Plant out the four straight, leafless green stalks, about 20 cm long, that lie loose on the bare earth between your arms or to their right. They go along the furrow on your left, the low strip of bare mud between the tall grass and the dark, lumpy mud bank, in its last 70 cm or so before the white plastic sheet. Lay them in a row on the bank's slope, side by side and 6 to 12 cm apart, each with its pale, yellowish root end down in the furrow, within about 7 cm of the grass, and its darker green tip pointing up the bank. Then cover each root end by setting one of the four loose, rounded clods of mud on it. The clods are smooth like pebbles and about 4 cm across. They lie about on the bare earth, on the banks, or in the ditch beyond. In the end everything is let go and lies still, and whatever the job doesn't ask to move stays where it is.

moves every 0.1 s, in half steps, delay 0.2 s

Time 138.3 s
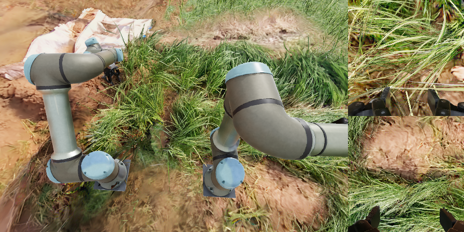C562 R675668315500600500405500532087 L396748457527593475447493415057

L412370483507490510529
L384394477507490508528
L370408474507490508516
L361426473507490508500
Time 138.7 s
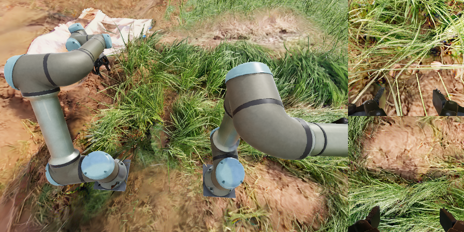C562 R675668315500600500405500532087 L382724454524595480453494412083

L365430472507492508500
L396446478504494506500
L421458484
L459478493
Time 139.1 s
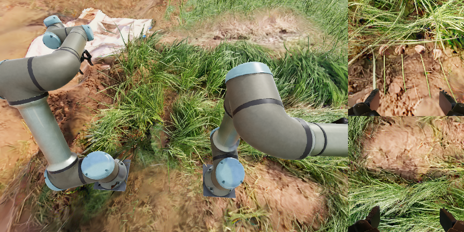C562 R675668315500600500405500532087 L358712449521596485458495409087

L478488496
L496498498
hold
hold
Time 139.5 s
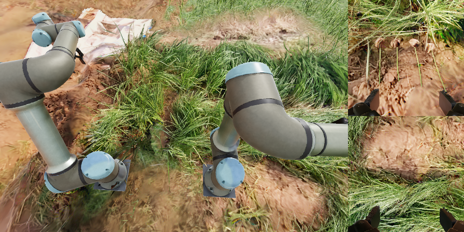C562 R675668315500600500405500532087 L354710447521597485459495409087

hold
hold
hold
hold
